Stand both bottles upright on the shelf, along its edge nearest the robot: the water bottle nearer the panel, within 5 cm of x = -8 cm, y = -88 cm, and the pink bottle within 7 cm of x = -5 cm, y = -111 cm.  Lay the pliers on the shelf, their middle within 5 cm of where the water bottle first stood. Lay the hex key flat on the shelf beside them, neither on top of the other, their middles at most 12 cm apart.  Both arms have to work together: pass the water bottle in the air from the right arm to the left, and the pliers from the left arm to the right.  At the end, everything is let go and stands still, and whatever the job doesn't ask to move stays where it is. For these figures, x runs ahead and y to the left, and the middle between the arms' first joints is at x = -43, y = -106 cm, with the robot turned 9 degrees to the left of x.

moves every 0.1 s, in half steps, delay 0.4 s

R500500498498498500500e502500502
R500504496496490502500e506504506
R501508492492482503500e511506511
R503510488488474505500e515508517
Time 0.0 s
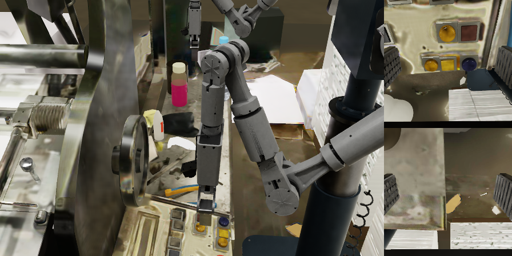C534 R505655609500600500504500600083e552625618 L508652399499600500512501599083e544632391

R503510484486466507500e520510521
R506510477483460509500e524512524
R510508473479454512500e528514528
R514504469477452514500e532512530
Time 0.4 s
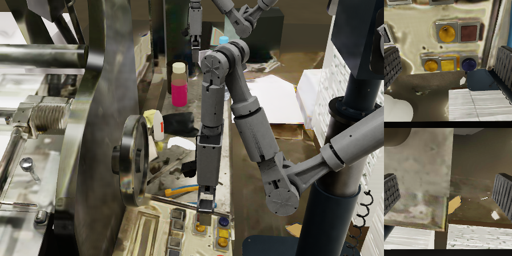C534 R505655606499600495494505600082e554626620 L508652399499600500512501599082e544632391

R517498465475450516500e535512534
R521490462473448520500e537512533
R525482462472448522500e539512535
R531476462472450524500e541510535
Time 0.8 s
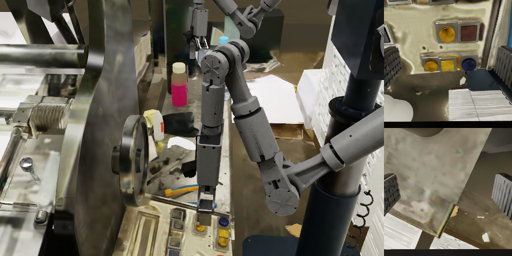C534 R506657600496598479461518590082e559628625 L508652399499600500512501599082e544632391

R535468463470452526500e540508533
R538462465470456526500e540506533
R538458469472460526500e538504531
R538454473472462526500e536502529
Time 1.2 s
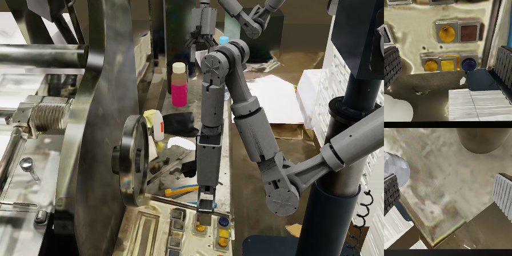C534 R511653591493590456426525563082e566630632 L508652399499600500512501599082e544632391

R536452477474468526500e534502526
R535454481476474524500e532502522
R531458486479478520500e528500520
R527464490483482517500e521500517
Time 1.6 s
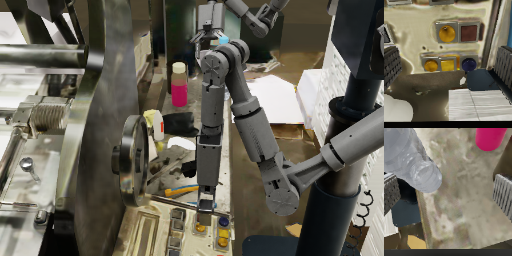C534 R518644583495576435406518529082e574632638 L508652399499600500512501599082e544632391

R520472495487488513500e517500511
R512486499492494507500e511500507
R504496502e504500504
hold
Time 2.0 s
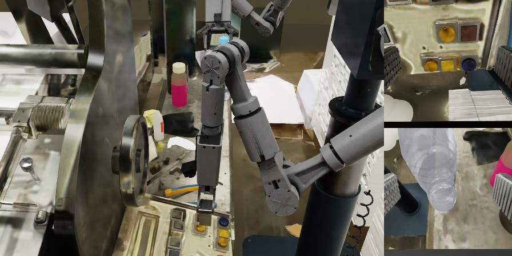C534 R525634579497562422400505508082e580632642 L508652399499600500512501599082e544632391

hold
hold
hold
R501506490
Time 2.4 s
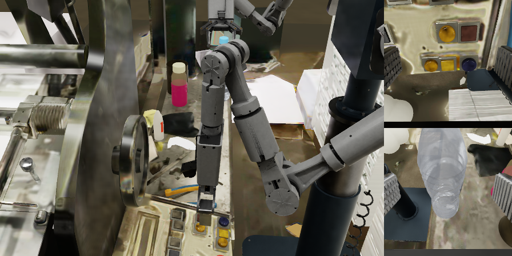C534 R527631578498558419400501504082e582632644 L508652399499600500512501599082e544632391

R503512482
R504516478
R502516478
R502516478
R503514480
R502514478
R500516478
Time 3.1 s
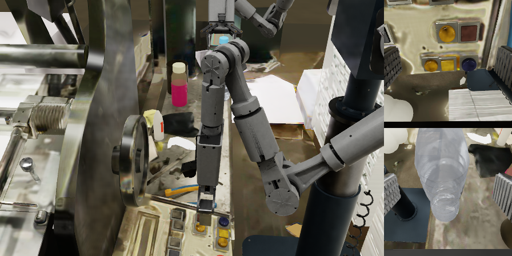C534 R528634575497558419400500504082e583634642 L508652399499600500512501599082e544632391

R500516478
R500516478
R500516478
R500514478
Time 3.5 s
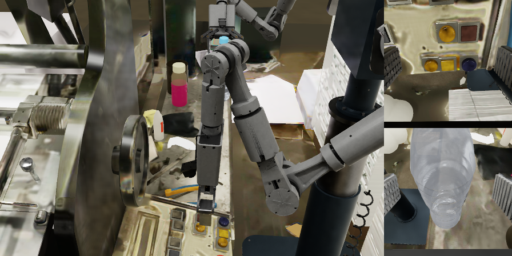C534 R528637570497558419400500504082e584636639 L508652399499600500512501599082e544632391

R501508488502500500465
R500502496502500500465
R500500500500500500472e497504490
R500500500500500500490e499504490
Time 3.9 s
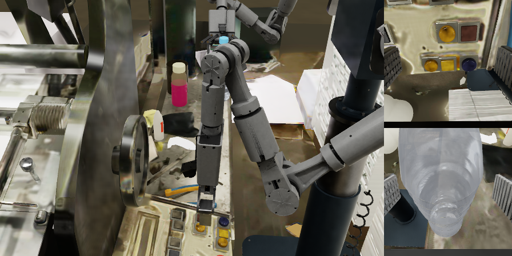C534 R528640566497558419400500504082e585638636 L508652399499600500512501599082e544632391

R500500498500500500491
R500500500500500500491
hold
R500486498
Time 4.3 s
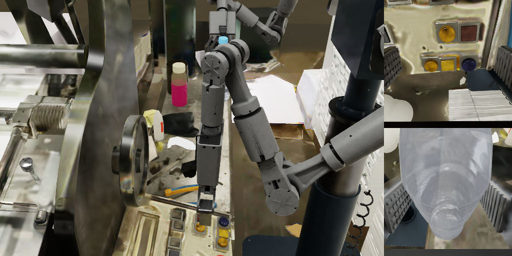C534 R528641565497559419400500504056e585639634 L508652399499600500512501599082e544632391

R500472496
R501462490
R503458486
R506446466
R508436447
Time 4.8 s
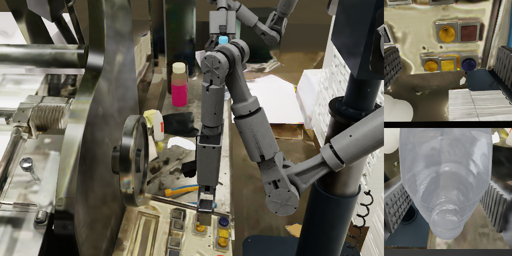C534 R528640564498559419400502504056e584638634 L508652399499600500512501599082e544632391

R513436431
R512440421498494500490
R509464451498498502490
R503486486e446512305
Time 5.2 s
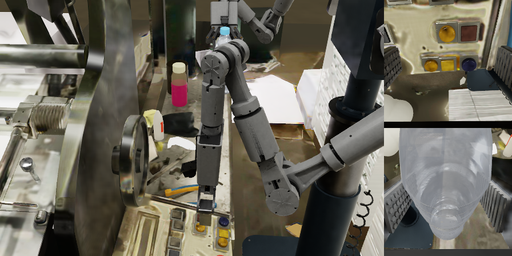C534 R529630559497559419400502505056e576636631 L508652399499600500512501599082e544632391

R499490490498506504490e468506362
R499482480494504502490e494498468
Re503502520
Re506502522
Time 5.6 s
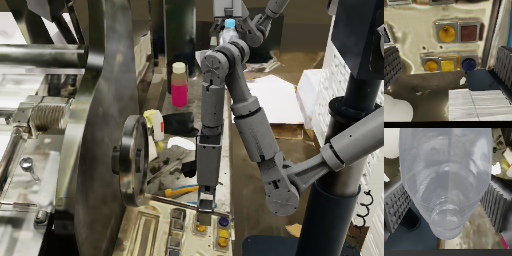C534 R532622549500561420400502502056e565635617 L508652399499600500512501599082e544632391

Re503500510
Re503502514
Re503502518
Re503502520
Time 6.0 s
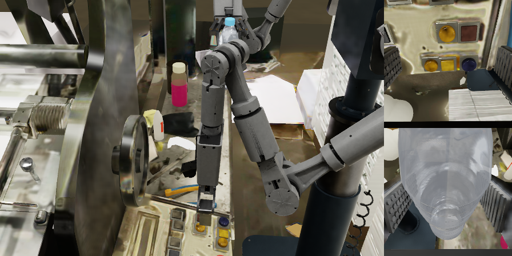C534 R531620548499559419400501502056e561635600 L508652399499600500512501599082e544632391

Re506502522
Re506502522
Re506502524
R493494490500500500490e494496496
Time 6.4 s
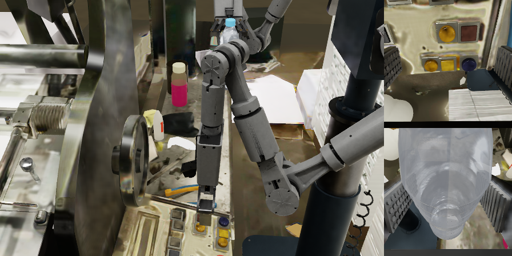C534 R532620548499559419400501502056e560635599 L508652399499600500512501599082e544632391

R479474461498500500490e479484489
R465452426496498498490e461470481
R457436399e446456472
R457428381e440444468
R465426372e439438466
R475434375502500502490e446438468
R486446389504502504490e454442471
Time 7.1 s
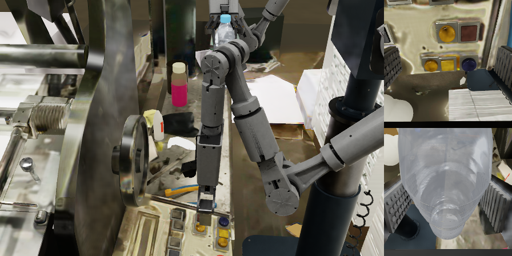C534 R526613537499557418400503503056e555631596 L508652399499600500512501599082e544632391

R494462412504500504490e464452479
R498478448e479470487
R499492482e492488495
hold
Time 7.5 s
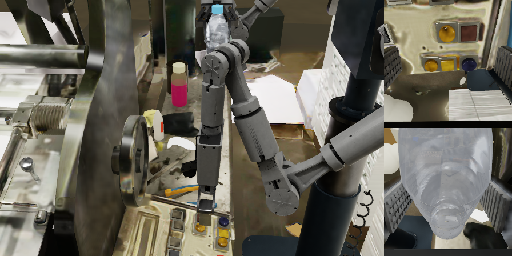C534 R519599511499557418400503504056e544619589 L508652399499600500512501599082e544632391

hold
hold
hold
L497502508502504502500e502500502
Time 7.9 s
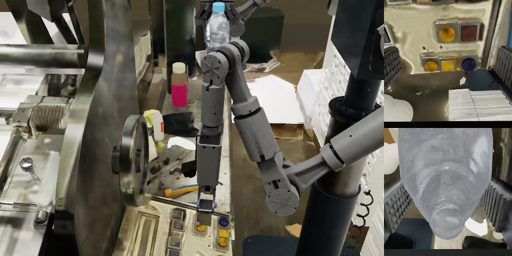C534 R518595501498559419400501503056e540614587 L508652399499600500512501599082e544632391

L486506535508518505500e504504506
L477508572519538511500e509508509
L472508606527552516500e513510513
L474504636534562520500e515514519
L484494662538570523500e518514521
L499476679544574529500e522516522
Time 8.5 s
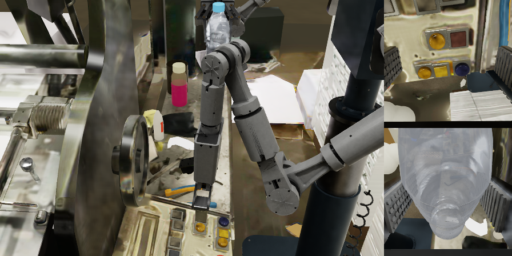C534 R518595501498559419400501503056e540614587 L506653404496600505522496597082e544632392

L516458687548572533500e524516524
L531442684551568534500e524516524
L546426671551562534500e524514524
L553418651548552531500e522512522
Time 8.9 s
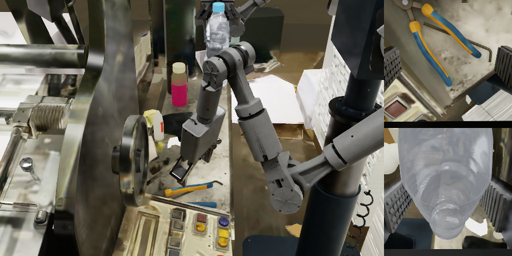C534 R518595501498559419400501503056e540614587 L501652436489593535568481571082e548635396

L553416624546544529500e520510521
L549422595540534523500e517510517
L539438565529522516500e513506511
L523462536517512511500e509504507
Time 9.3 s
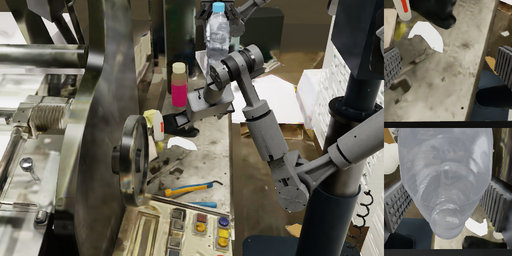C534 R518595501498559419400501503056e540614587 L508638474494570571596485522082e553638400

L509488513506504504500e504502504
hold
hold
hold
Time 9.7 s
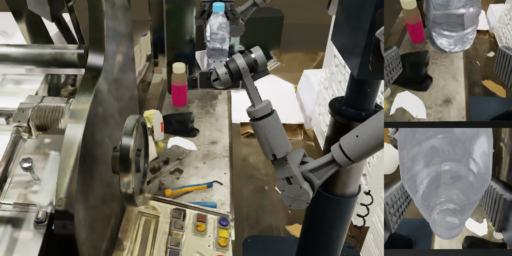C534 R518595501498559419400501503056e540614587 L517623492502548587600499498082e555640404

hold
L501492510
L501486520
L502480528e472484480
L500478532e466480470
L498484528
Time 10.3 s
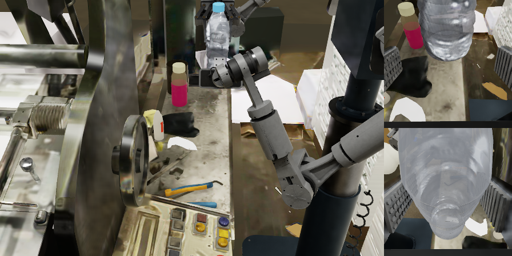C534 R518595501498559419400501503056e540614587 L517622494503547588600500497082e555640404

L500480532
L502480530e471480494
L502484524e472480480
L499492514
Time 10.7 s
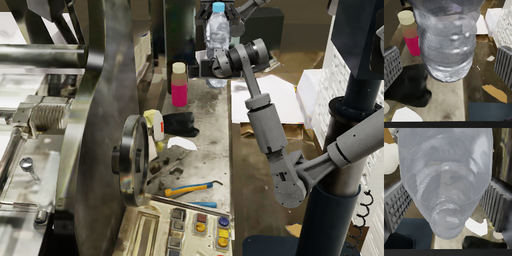C534 R518595501498559419400501503056e540614587 L517618499503547588600500497082e551637402

L499490516
L501494510500502500462
L500498502500502500462e491494487
L500500500500500500470e495496484
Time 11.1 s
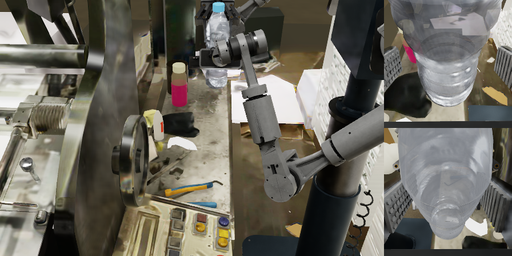C534 R518595501498559419400501503056e540614587 L518614505503547588600500497082e546634401

L500502500500500502488
L500500500500500500489
L500500498500500500489
L500500500500500500489
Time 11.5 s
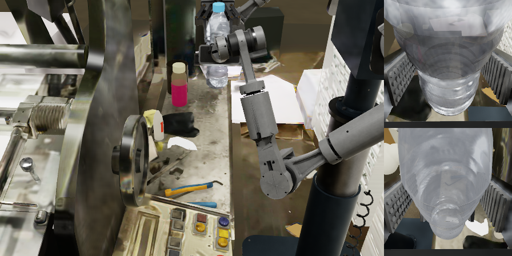C534 R518596501498559419400502503056e540614587 L517613507503547588600500496056e544632402

hold
hold
hold
hold
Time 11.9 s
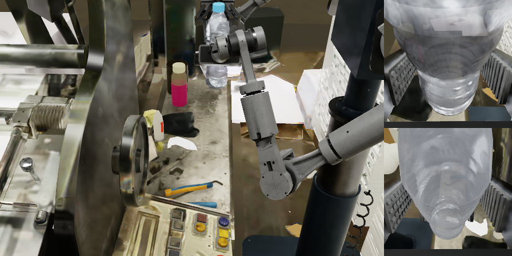C534 R518596501499559419400501503056e540614587 L517613507503547588600500497056e544632401

R498500500500502502525
R498500502500502502525
R500496506500500500521
R501494508500500500507
R499488516
R500484524e488486523
R498476534e482480529
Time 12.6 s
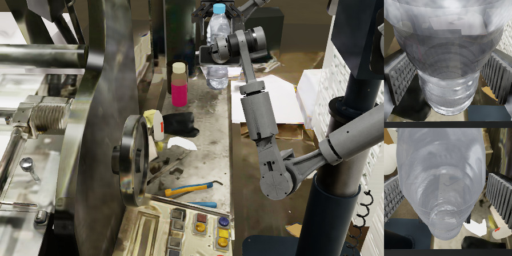C534 R518595502498559419400501504076e539613587 L518614507504547588600499496055e544632401

R499472544
R500462554
R499454564
R497472540
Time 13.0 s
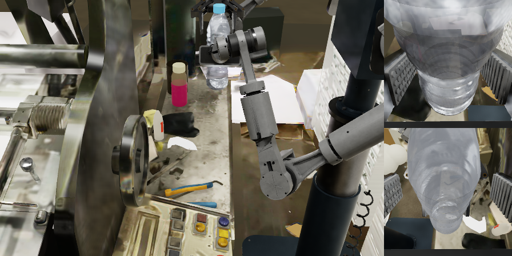C534 R518592506498558419400501503079e538611590 L518614507504547588600499496055e544632401

R497492510
hold
hold
L496510496500498500490e510508493
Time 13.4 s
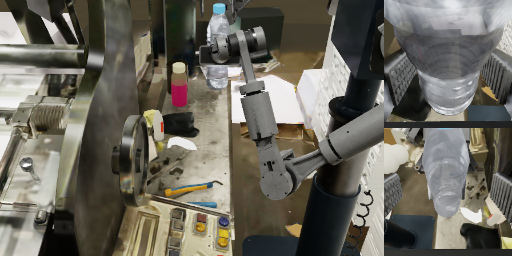C534 R518584516498558419400501503079e534606595 L518614507504547588600499496055e544632401

L487536483502494500490e535526479
L479574465504490498490e569546461
L476606446504486496490e600556447
L479626431502482496490e620554439
L486634421498480496490e628546439
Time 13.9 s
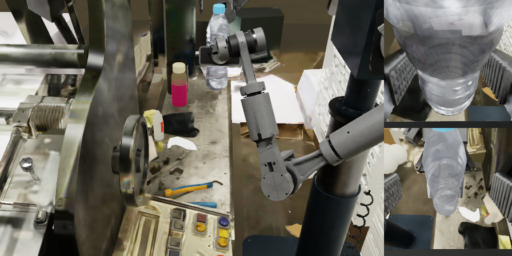C534 R518583517497558419400500504079e533605596 L517615506503547588600500497055e547634399

L498628420496480498490e622532447
L505604429496484498490e603520458
L509568453496490498490e564510475
L503526482e523502490
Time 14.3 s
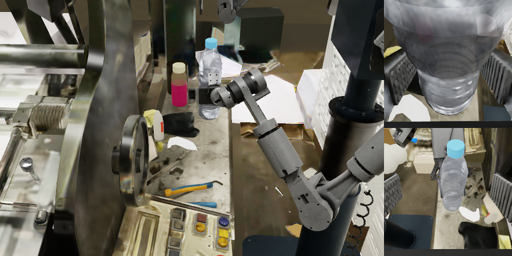C534 R518583517497558419400500504079e533605596 L512637495493545589600500508055e565643390

L502506496
hold
hold
hold
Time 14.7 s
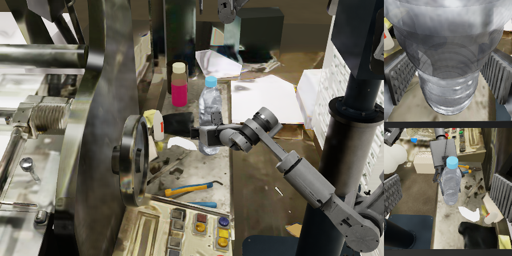C534 R518583517497558419400500504079e533605596 L512655482485547587598500518055e583647382

L502502502
L502504502
L500504500e493494480
L500504500e490492477
L502508500500502500490
L502506500
L500504500
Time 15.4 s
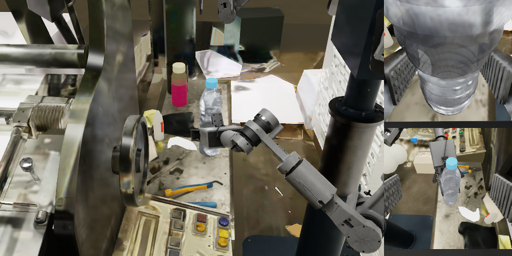C534 R518583517497558419400500504079e533605596 L512655483484547587598500518055e584647381

L500504500
L500506500e493494484
L500506500e493494482
L502508500
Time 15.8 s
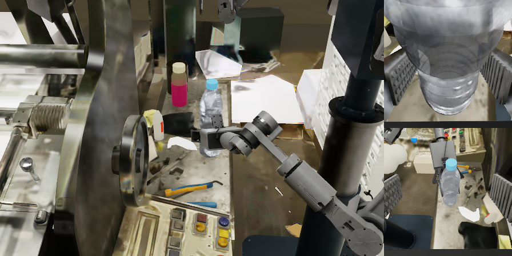C534 R518583517497558419400500504079e533605596 L513656483485547587599500517055e583646378

L500504500
L500504500
L500506500
L500506500
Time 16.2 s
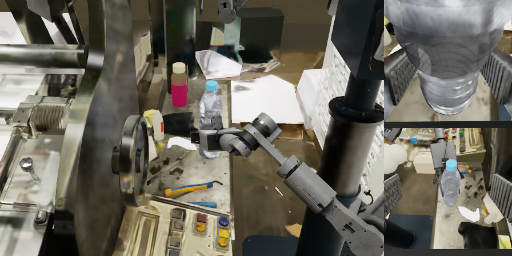C534 R518583517497558419400500504079e533605596 L512657482485547587599500517055e583646376

L500506500e495496490
L500504500e495496488
L502506500
L500506500
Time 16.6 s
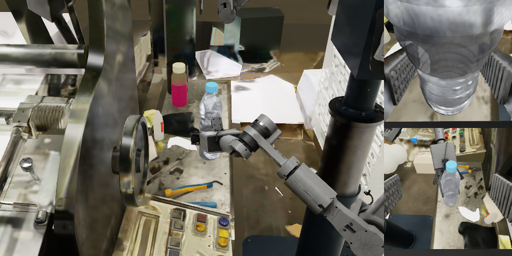C534 R518583517497558419400500504079e533605596 L512659482485547587599500517055e583646376

L500506500
L500506500
L500500500
L500500500
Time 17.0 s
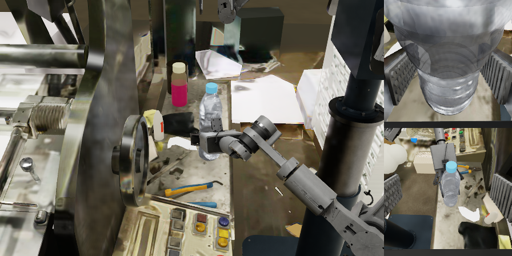C534 R518583517497558419400500504079e533605596 L512659482485547587599500517055e583645375

hold
hold
L500500500500500500526
L500498500500500500526
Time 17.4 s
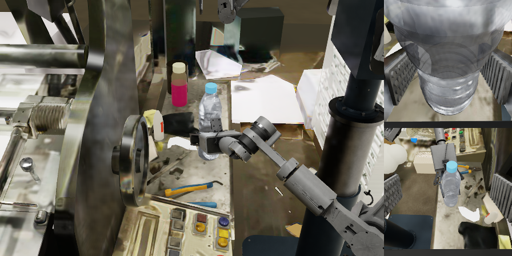C534 R518583517497558419400500504079e533605596 L512659483485546587598500517055e583645375

L502496496500500500522
L501494490500500500508
L503486480
L502480472
L501470458
